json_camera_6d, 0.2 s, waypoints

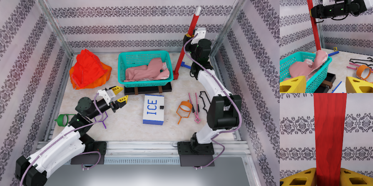R 272 -313 844, -8 -86 51, 99 -4 10, 20. L -77 2 743, 84 -50 21, 55 77 -32, 41. Camera 945, -2 -50 -87
{"right": {"position": [0.272, -0.313, 0.844], "rotation": [0.063, -0.511, -0.858, 0.994, -0.040, 0.097], "gripper": 0.020}, "left": {"position": [-0.077, 0.002, 0.743], "rotation": [0.003, -0.389, -0.921, 0.545, 0.773, -0.324], "gripper": 0.041}}

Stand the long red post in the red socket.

{"right": {"position": [0.262, -0.294, 0.844], "rotation": [0.005, -0.486, -0.874, 0.998, -0.055, 0.036], "gripper": 0.000}, "left": {"position": [-0.077, 0.002, 0.743], "rotation": [0.001, -0.387, -0.922, 0.544, 0.774, -0.325], "gripper": 0.041}}
